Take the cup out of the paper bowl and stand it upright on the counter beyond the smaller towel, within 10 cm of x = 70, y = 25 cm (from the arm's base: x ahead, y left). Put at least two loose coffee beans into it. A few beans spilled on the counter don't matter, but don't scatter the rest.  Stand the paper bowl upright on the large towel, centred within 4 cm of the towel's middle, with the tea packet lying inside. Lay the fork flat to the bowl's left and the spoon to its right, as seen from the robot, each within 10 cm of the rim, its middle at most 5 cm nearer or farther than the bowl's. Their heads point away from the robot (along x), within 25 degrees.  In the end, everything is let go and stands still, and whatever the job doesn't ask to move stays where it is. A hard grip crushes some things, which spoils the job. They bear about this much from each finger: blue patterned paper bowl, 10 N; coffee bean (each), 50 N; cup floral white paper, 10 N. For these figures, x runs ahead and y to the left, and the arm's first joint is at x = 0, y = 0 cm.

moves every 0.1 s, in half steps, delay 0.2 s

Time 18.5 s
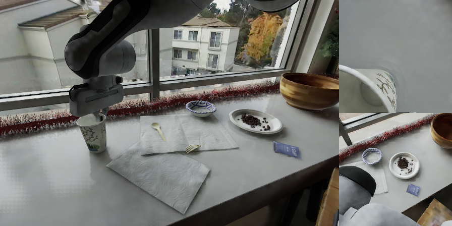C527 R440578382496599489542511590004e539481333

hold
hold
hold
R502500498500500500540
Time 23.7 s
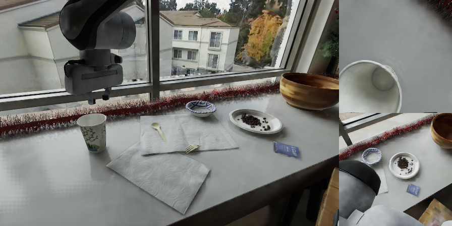C527 R441561383496599490544511589045e543473331

R725522671506576496500e597434549
R674516619506556498500e576446533
R702516605506562498500e588438525
R733518592508574496500e598432515
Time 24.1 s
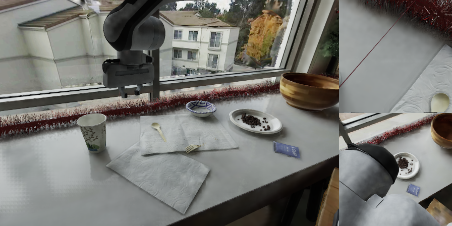C527 R468564408497600491571508570045e553467339

R789524586508590494500e616422510
R727516557508568494500e592438501
R751514540508572494500e600436494
R760514514510578494500e602434482
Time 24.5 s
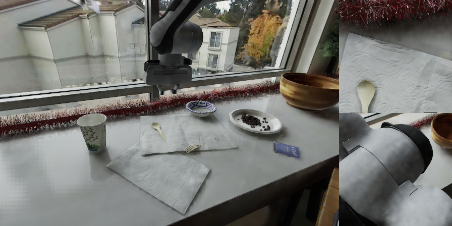C527 R503568424497600493593506537045e567459344

R788518490510588492500e610432470
R714510481508564494500e582448471
R711508463508564496500e581450463
R693506447508564496500e573452457
